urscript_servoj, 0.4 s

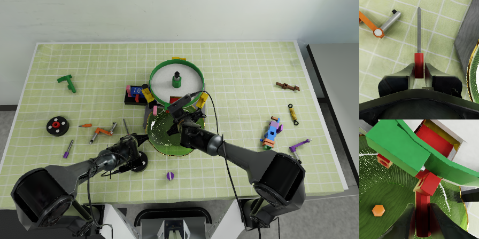R joints 50 100 -63 -47 37 51, 338 -46 110, 60 4 -80, 44 -85 28, 14. L joints -41 94 -41 42 35 84, 276 163 44, 45 16 -88, 33 -94 0, 14. Camera -3 1 868, 41 -4 -91, -4 -100 3
servoj([0.8692, 1.7474, -1.0931, -0.8194, 0.6394, 0.8965]) # right
rq_move(219) # right
servoj([-0.7198, 1.6421, -0.7220, 0.7268, 0.6123, 1.4726]) # left
rq_move(221) # left

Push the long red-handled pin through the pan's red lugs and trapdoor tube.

servoj([0.8399, 1.7377, -1.1443, -0.6874, 0.6718, 0.7552]) # right
rq_move(255) # right
rq_move(255) # left
